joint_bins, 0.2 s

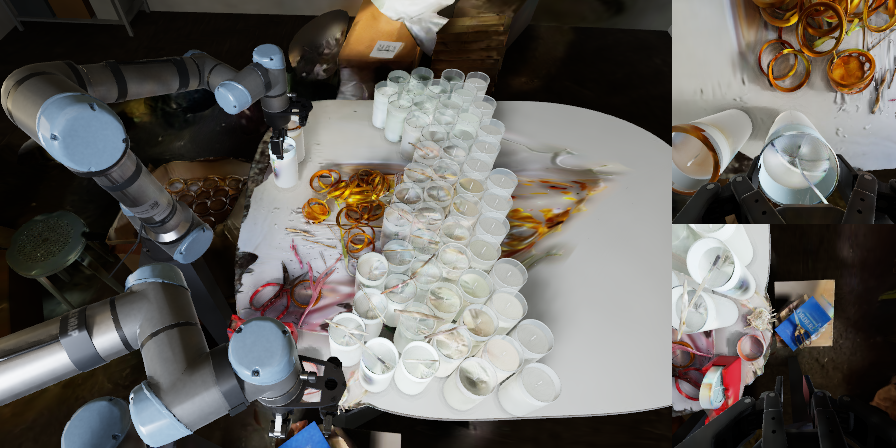R joints -70 -69 -116 -86 90 32, 362 -283 262, 0 0 -100, -21 -98 0, 26. L joints -45 -81 -122 -68 90 57, 371 460 162, 0 0 -100, -21 -98 0, 82. Camera 428 -445 1040, 7 57 -82, 99 -12 0

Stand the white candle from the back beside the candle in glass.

128 128 128 128 128 128 77 128 128 128 128 128 128 175
